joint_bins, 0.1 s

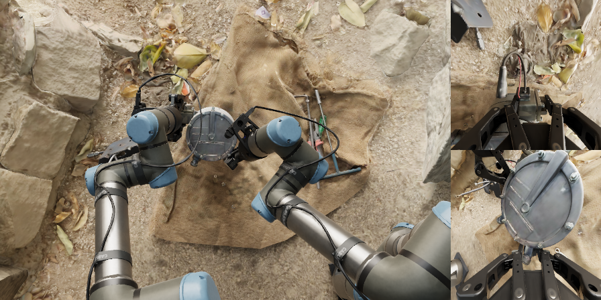R joints -55 -104 -119 -32 112 6, 472 -16 112, 1 44 -90, 52 -77 -38, 34. L joints -90 -114 -105 -39 73 -71, 638 96 114, 24 -28 -93, 90 -30 33, 62. Camera 352 33 1439, 11 -3 -99, -25 -97 0

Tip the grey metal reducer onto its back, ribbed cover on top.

127 127 130 125 131 127 1 127 126 131 123 129 127 66
